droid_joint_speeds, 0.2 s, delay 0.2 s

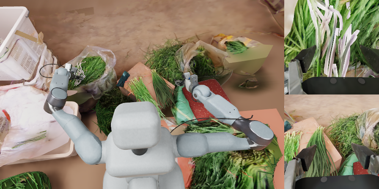R joints 42 1 -88 116 92 -21 13, 548 -333 500, 79 21 -57, 25 -97 -1, 74. L joints -33 -49 113 -37 -103 28 26, 730 514 355, 51 -3 -86, -23 -97 -10, 88. Camera -141 -15 1505, 49 -2 -87, -8 -100 -2

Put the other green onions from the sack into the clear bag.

[0.00, 0.00, 0.00, 0.00, 0.00, 0.00, 0.00, 0.26, -0.55, 0.37, 0.03, -0.74, -0.08, 0.21, -0.58, 0.18]
